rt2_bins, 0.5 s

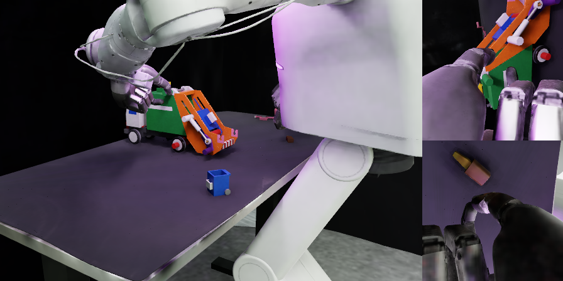R 254 -226 50, 4 -17 -98, -85 -53 6, 0, tips -32 -92 190, -31 -96 190, -18 -75 99, 1 -78 91, 19 -87 80. L 433 158 183, -39 -81 -44, 74 1 -68, 25, tips -43 79 196, -41 111 196, -17 75 101, 3 76 93, 21 82 84. Camera -227 922 338, 54 -80 -26, -83 -56 0

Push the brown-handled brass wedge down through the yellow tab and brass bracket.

0 123 124 127 128 122 132 255 128 128 128 128 128 128 128 128 128 128 128 128 128 128 128 128 128 128 128 128 128 180 128 128 128 128 128 128 128 128 128 128 128 128 128 128 128
